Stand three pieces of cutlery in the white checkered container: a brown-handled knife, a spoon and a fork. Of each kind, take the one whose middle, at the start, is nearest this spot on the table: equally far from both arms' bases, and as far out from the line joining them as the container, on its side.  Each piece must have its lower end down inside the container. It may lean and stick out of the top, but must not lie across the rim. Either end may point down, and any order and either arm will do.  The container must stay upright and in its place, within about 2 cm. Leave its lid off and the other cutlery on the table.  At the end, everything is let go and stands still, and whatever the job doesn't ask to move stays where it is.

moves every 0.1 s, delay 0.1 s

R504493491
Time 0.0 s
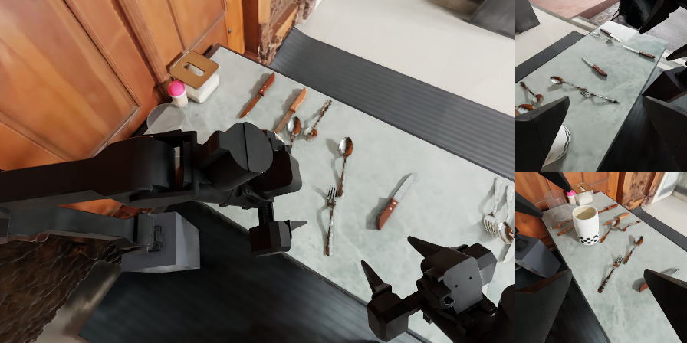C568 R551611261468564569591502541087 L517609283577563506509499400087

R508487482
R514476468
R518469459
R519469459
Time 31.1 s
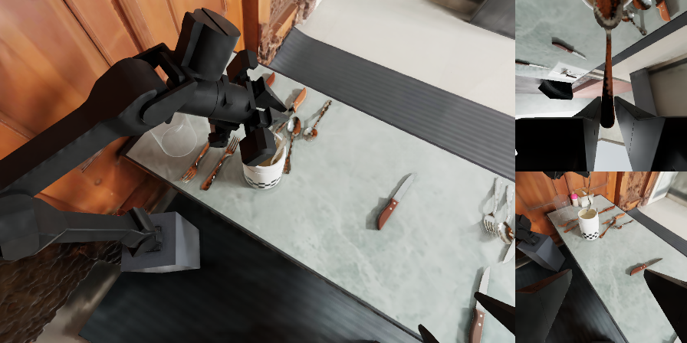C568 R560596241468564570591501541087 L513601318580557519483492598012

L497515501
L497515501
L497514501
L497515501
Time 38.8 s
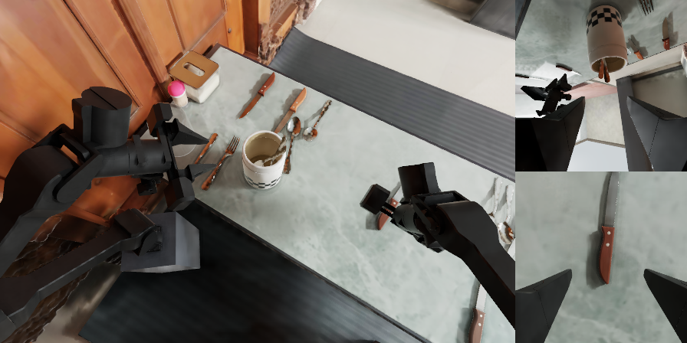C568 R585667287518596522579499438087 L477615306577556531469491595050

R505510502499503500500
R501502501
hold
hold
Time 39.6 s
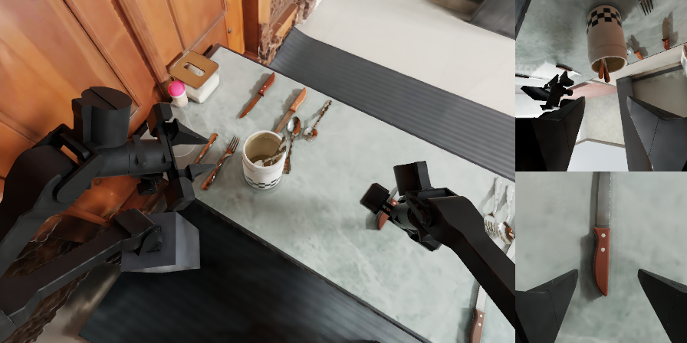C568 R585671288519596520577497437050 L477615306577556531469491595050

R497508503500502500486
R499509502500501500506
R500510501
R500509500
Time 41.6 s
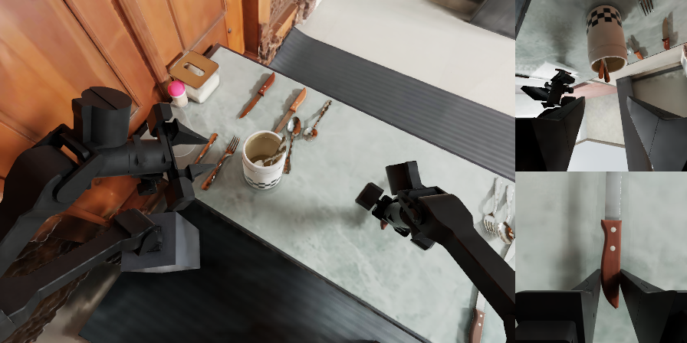C568 R584672289520596520576498435017 L477615306577556531469491595050

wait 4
R499491501502503502490
R499483501505505504490
R495471501509509507490
R492465500511512510490
R488462501511513512490
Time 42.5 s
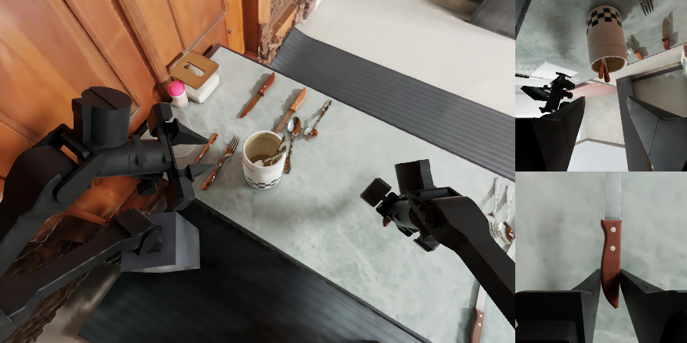C568 R583662290514595528568511428017 L477615306577556531469491595050

R485462501511512512490
R481461501511510512490
R479460501512510513490
R475459502512509514490
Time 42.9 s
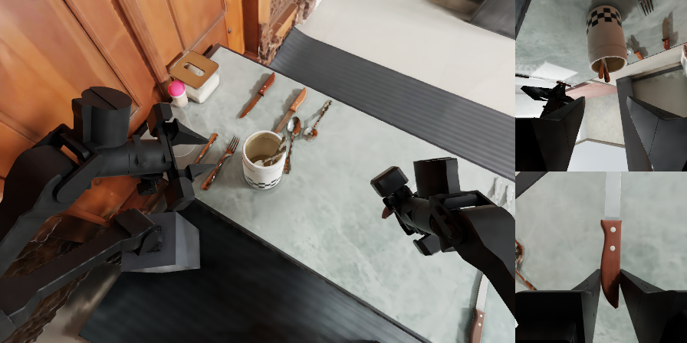C568 R576647290505591541553533422017 L477615306577556531469491595050

R473460502511509515490
R470459503510508516490
R468460503509508517490
R466460504509507517490
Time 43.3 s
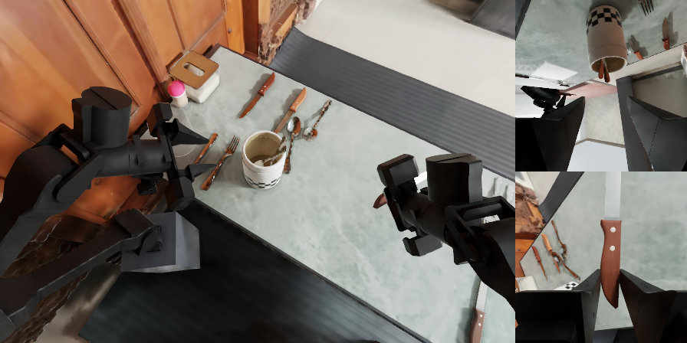C568 R564631292493584554534553423017 L477615306577556531469491595050

R465461504508506518490
R464461504507506518490
R463462504507506519490
R462465506506505519490
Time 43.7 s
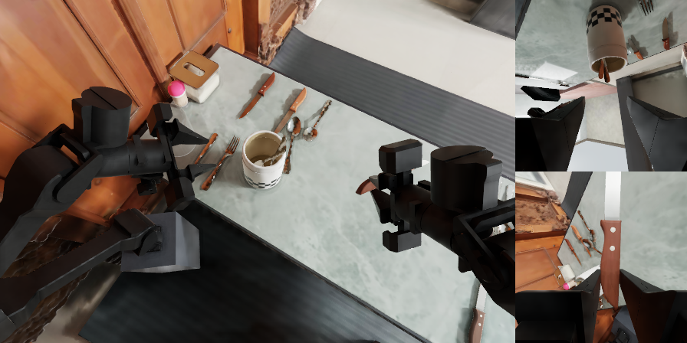C568 R552617294480575563515566426017 L477615306577556531469491595050

R462467507505505519490
R461468507504504519490
R462471507503504519490
R463473509502505520490
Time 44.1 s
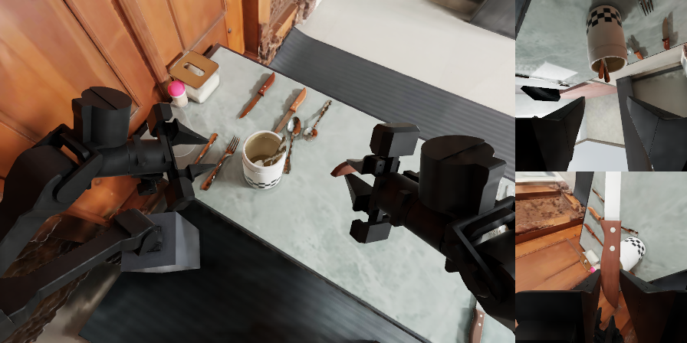C568 R535603298466562571489572431017 L477615306577556531469491595050

R462475509502505521490
R472483507501503515490
R482490505500501510490
R487493504500501507490
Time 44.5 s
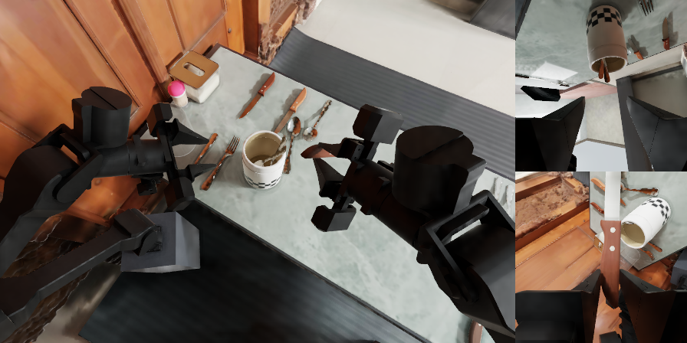C568 R523596301458553574471569434017 L477615306577556531469491595050

R487493504500502507490
R486493504500502508490
R491495503500501506490
R491495504500501506490
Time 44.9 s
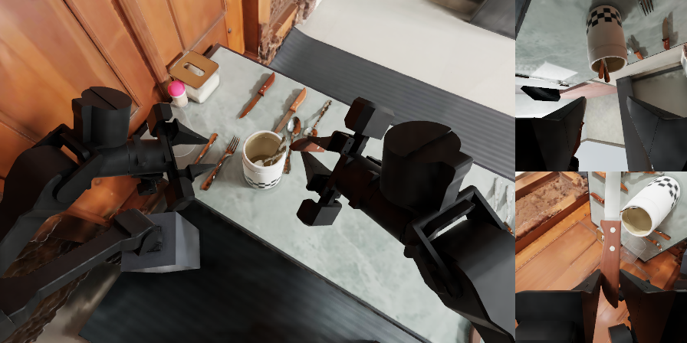C568 R519594302455549575463566435017 L477615306577556531469491595050

R488495504500502507490
R486495505500502508490
R486495505499502508490
R488495505499502508490
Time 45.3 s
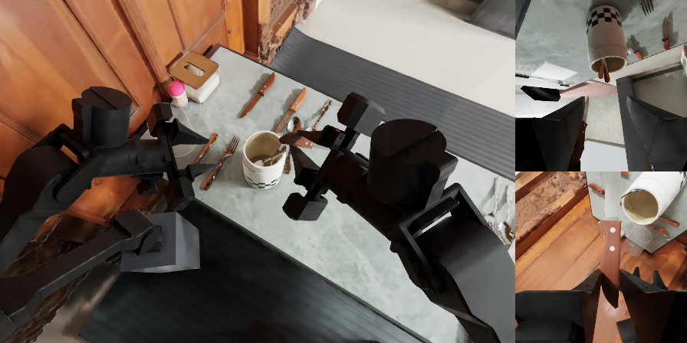C568 R514592304452544576455562436017 L477615306577556531469491595050

R487495505499502509490
R487497506499502509490
R486497507500502509490
R487497507500502509490
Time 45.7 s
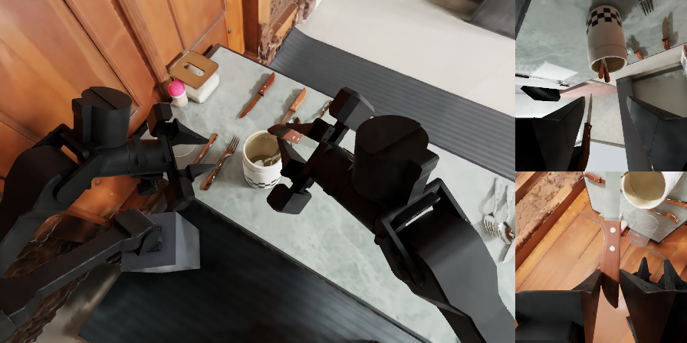C568 R509591306450539577446556437017 L477615306577556531469491595050

R490498505499501506490
R490499505499501507490
R489498506499502509490
R488501507499503509490
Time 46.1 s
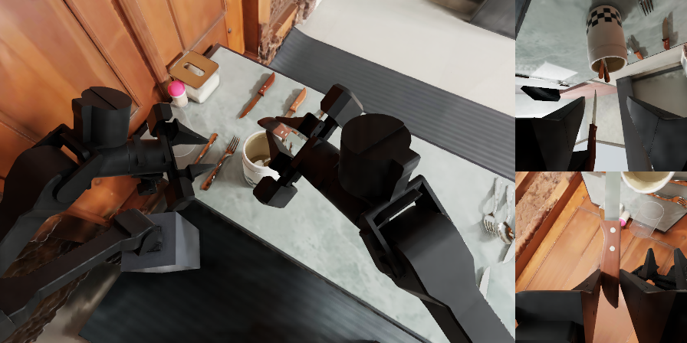C568 R504590309448533578438548438017 L477615306577556531469491595050

R489500506499502508490
R493500505499501506490
R494500505499501506490
R493502505499502506490
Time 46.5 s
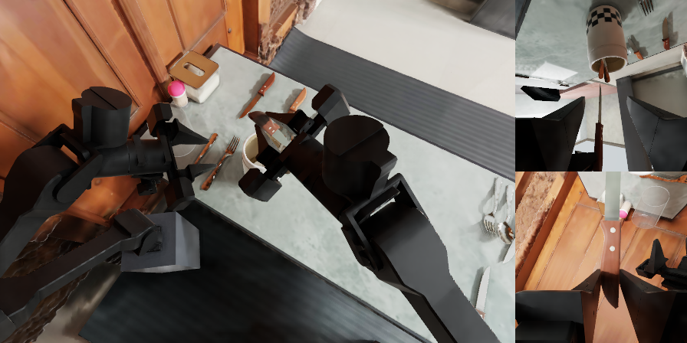C568 R501590311447530580432542439017 L477615306577556531469491595050

R493501506499502506490
R494502505499501506490
R496502505499501505490
R496502504499501505490
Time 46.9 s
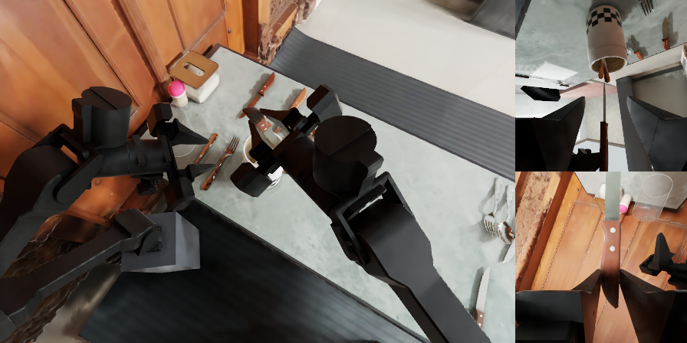C568 R499591313447527580428536440017 L477615306577556531469491595050

R496500503499501504490
R496501503499501503490
R497501502
R498502502500501502490
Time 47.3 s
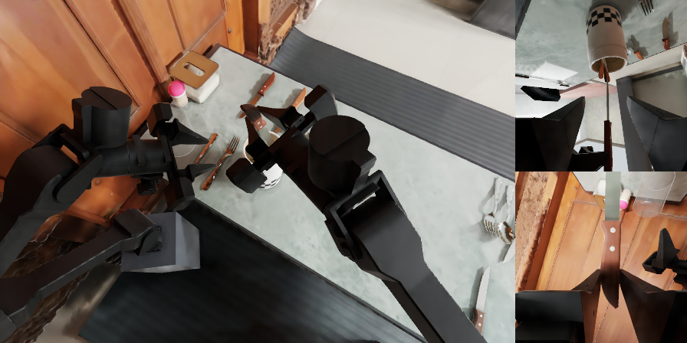C568 R497592315447525581426532441017 L477615306577556531469491595050

R498501503500501503490
R497503503499501504490
R497501503499501504490
R496502503500501503490
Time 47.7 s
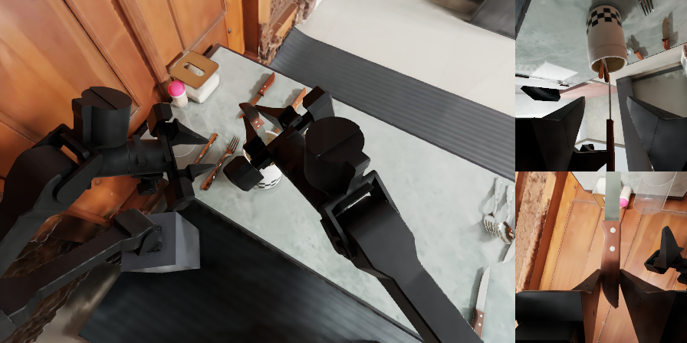C568 R497592316447523581424529442017 L477615306577556531469491595050

R497503503500501503490
R497502503499501504490
R497503504499501504490
R497502503499501503490
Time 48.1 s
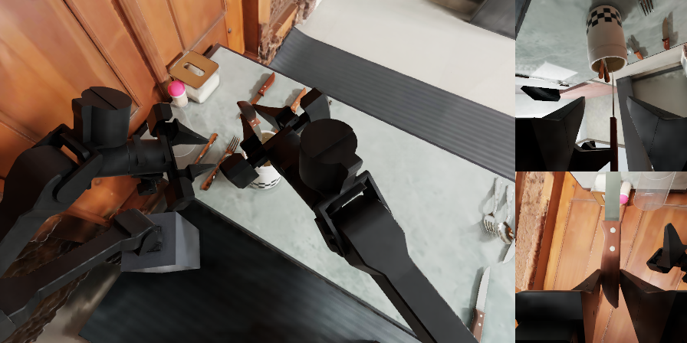C568 R495593317447521582421524443017 L477615306577556531469491595050

R498502501
hold
hold
hold
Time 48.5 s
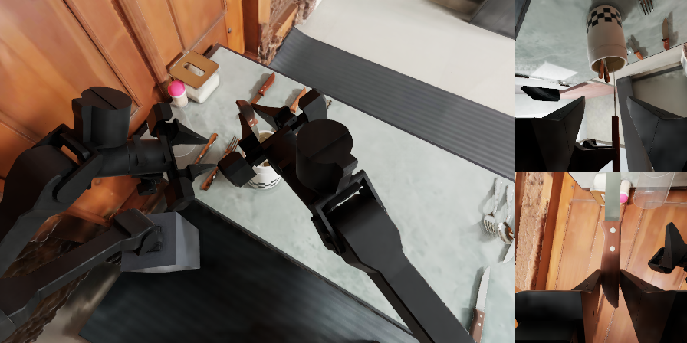C568 R495594318447521583421523444017 L477615306577556531469491595050

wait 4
R502505500501500499490
R504511500
R504516501501500499490
R503510501
R502509501
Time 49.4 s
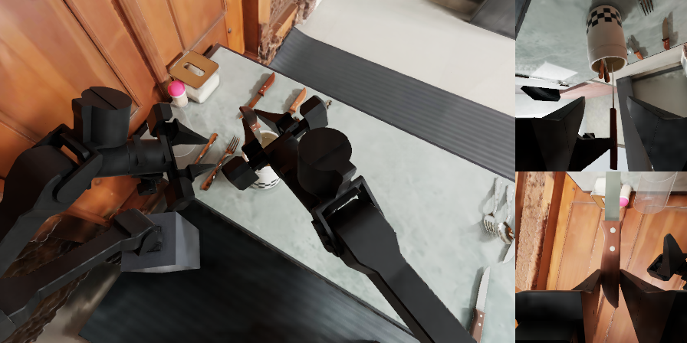C568 R496598318448520583420524444017 L477615306577556531469491595050

R502511502
R502515503
R502515503
R501515503
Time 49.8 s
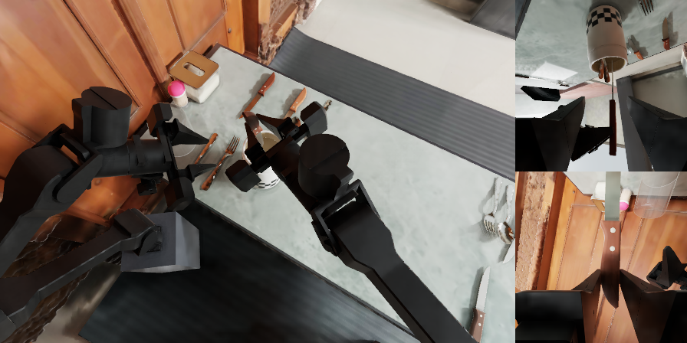C568 R497603318448520583420524444017 L477615306577556531469491595050

R501513503
R502514503
R502514502
R501516503
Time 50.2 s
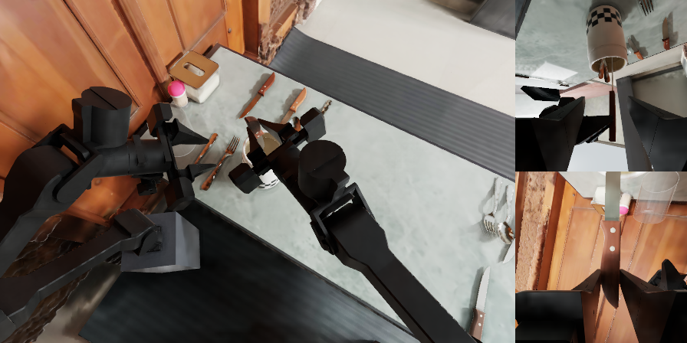C568 R498608319448520583420524444017 L477615306577556531469491595050

R501516503
R501515503
R501515503
R502513503
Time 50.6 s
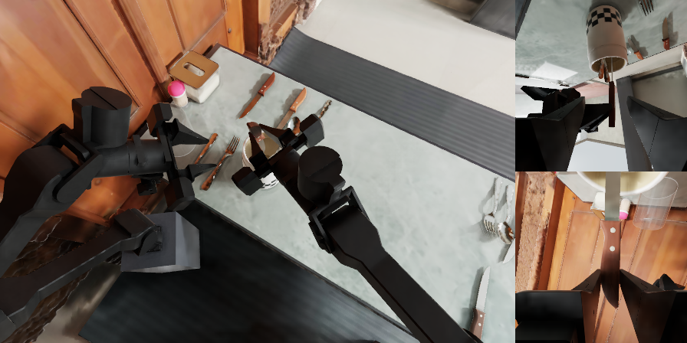C568 R499614320448520583420524444017 L477615306577556531469491595050

R502515503
R502516503
R501515503
R501513503
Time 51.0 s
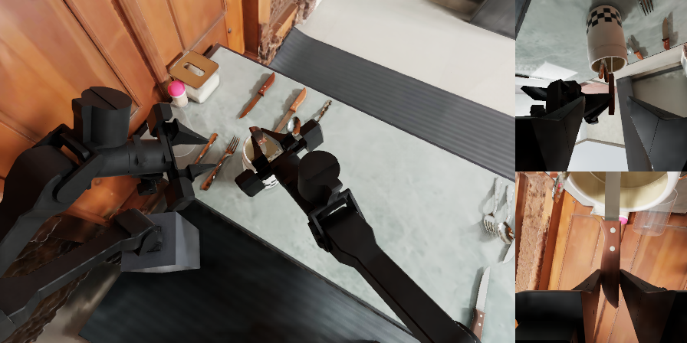C568 R499620321448520583420524444017 L477615306577556531469491595050

R501512502
R501510502
R501510502
R501509502
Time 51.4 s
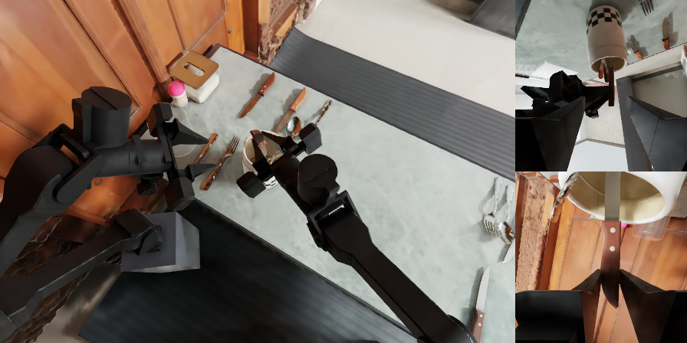C568 R500624322448520583420524444017 L477615306577556531469491595050

R500509501
R501508501
R501507501
R501507502
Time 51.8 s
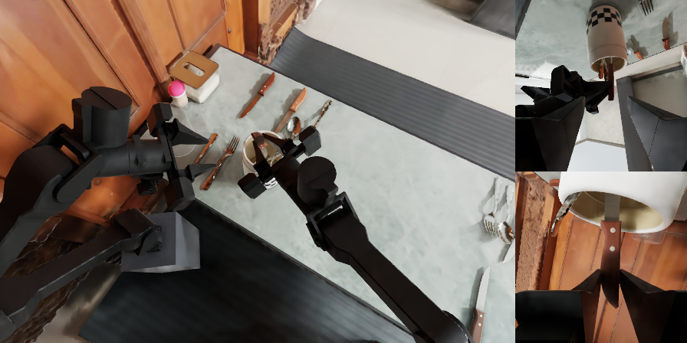C568 R500626322448520583420524444017 L477615306577556531469491595050

R500506501
R500505501
R501506501
R501506501
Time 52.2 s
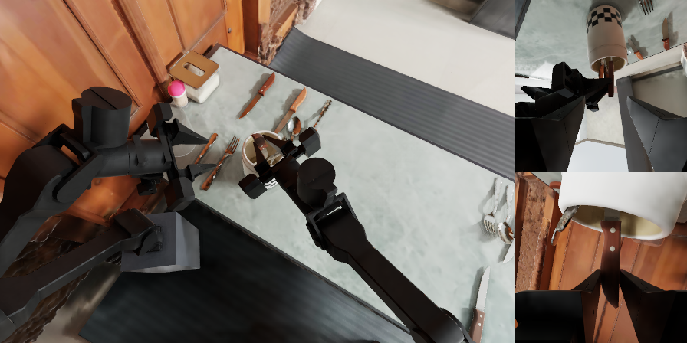C568 R501628322448520583420524444017 L477615306577556531469491595050

R500505501
R500505501
R500506501
R501506501
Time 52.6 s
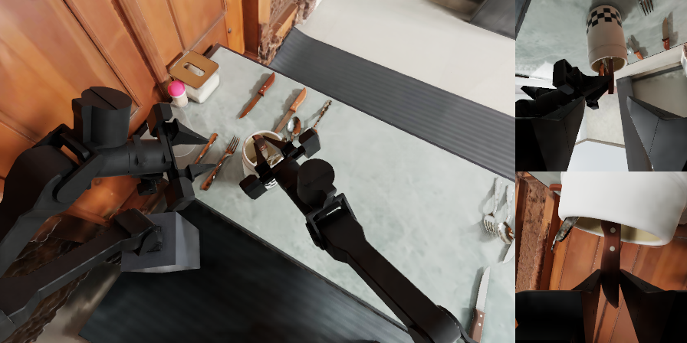C568 R501630323448520583420524444017 L477615306577556531469491595050

R501506502
R501506501
R500503501
hold
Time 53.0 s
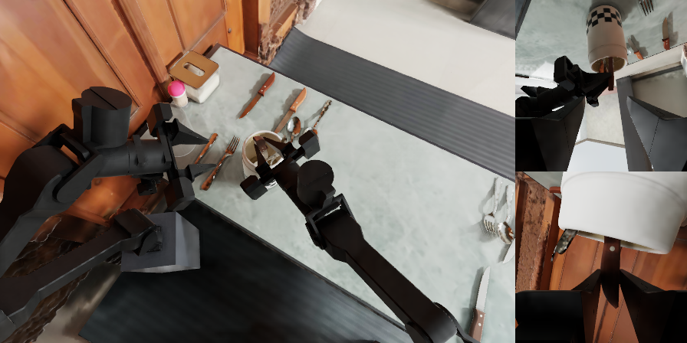C568 R501632323448520583420524444017 L477615306577556531469491595050

hold
hold
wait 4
R500500500500500499525
R500500500500500500525
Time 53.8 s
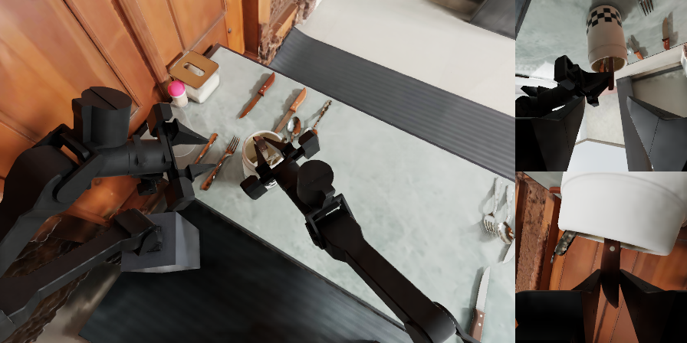C568 R501632323448520583421524444018 L477615306577556531469491595050

R500499500500500500523
hold
hold
hold
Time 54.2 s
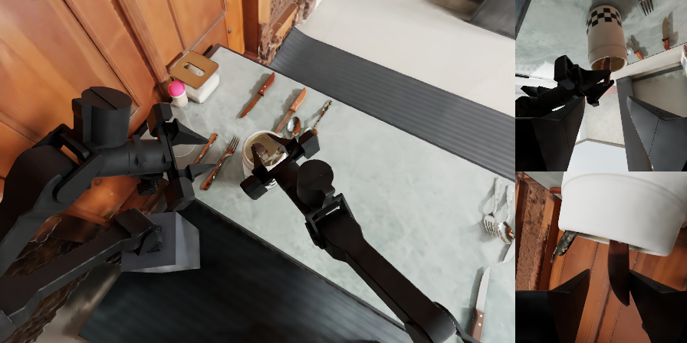C568 R501632323448520583421524444042 L477615306577556531469491595050

hold
R504493494
R507483487
R512469480500500500505
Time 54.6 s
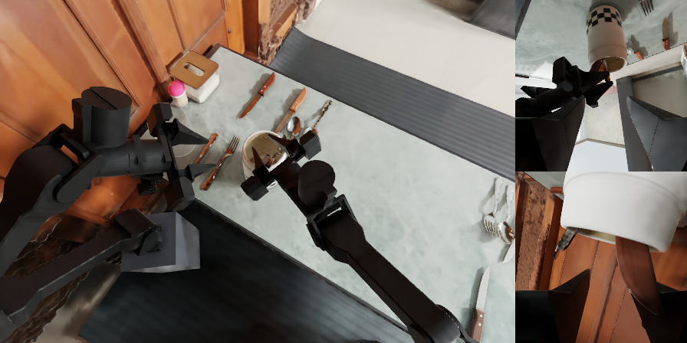C568 R502630322448520583421524444042 L477615306577556531469491595050

R515460477
R515460478500500500507
R512464481
R507481490
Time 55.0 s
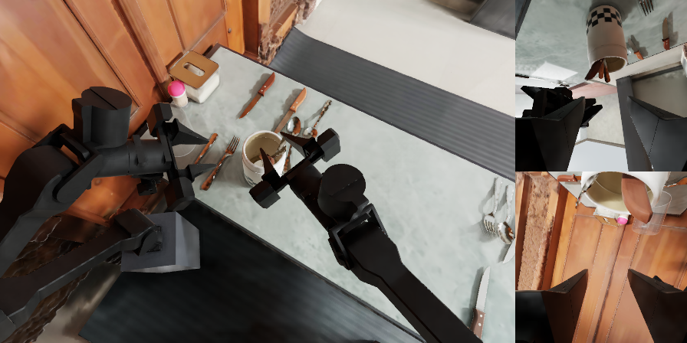C568 R507614314448520583421524444048 L477615306577556531469491595050

R502494497
hold
R500502500
hold
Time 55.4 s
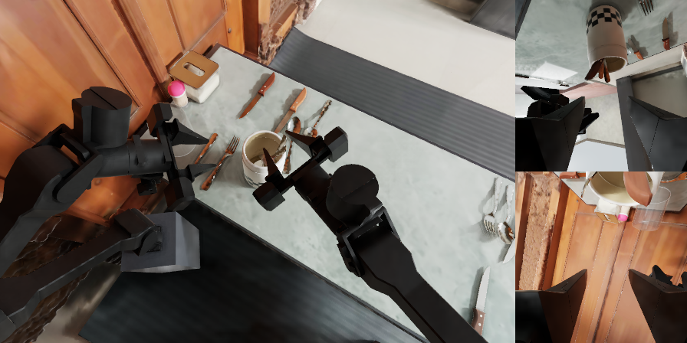C568 R508611312448520583421524444049 L477615306577556531469491595050

hold
hold
hold
hold
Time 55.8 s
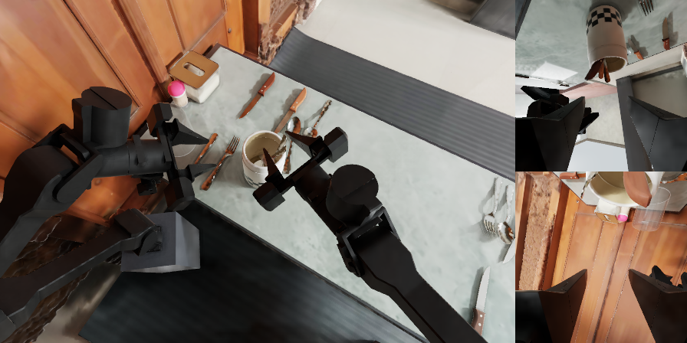C568 R508611312448520583421524444049 L477615306577556531469491595050

hold
hold
hold
hold
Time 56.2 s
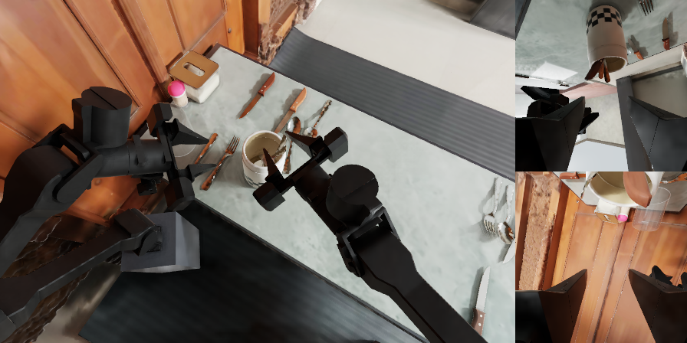C568 R508611312448520583421524444049 L477615306577556531469491595050

hold
hold
hold
hold
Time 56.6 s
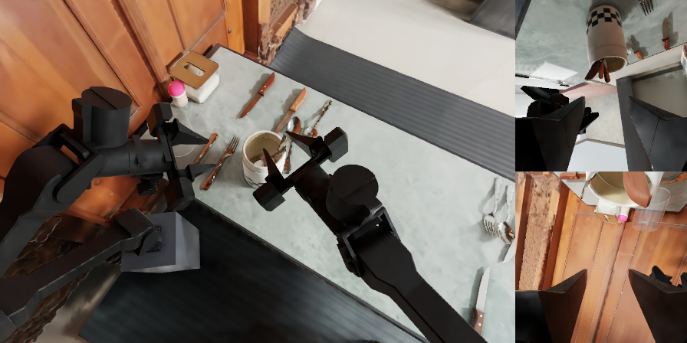C568 R508611312448520583421524444049 L477615306577556531469491595050

done
